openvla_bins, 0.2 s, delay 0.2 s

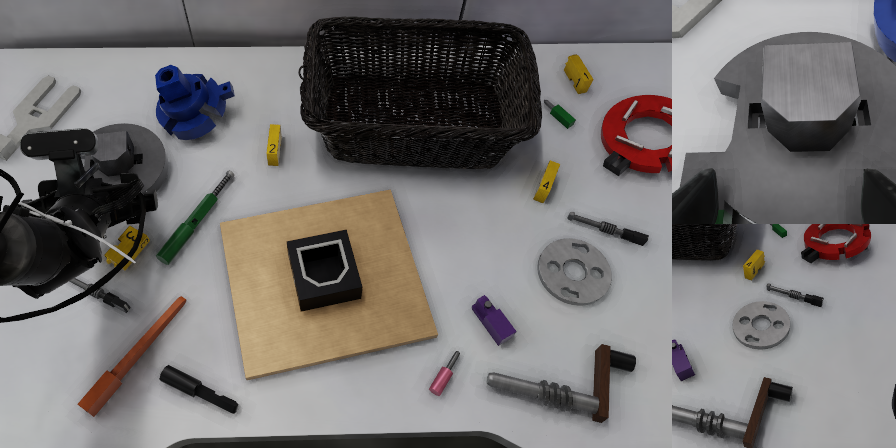R 316 134 466, -1 -51 86, 100 -2 0, 100. L -282 -45 773, -14 -33 93, 99 -9 11, 61. Camera 698, 1 -50 -87

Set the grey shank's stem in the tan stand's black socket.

128 128 128 128 128 128 255 128 128 128 128 128 128 153
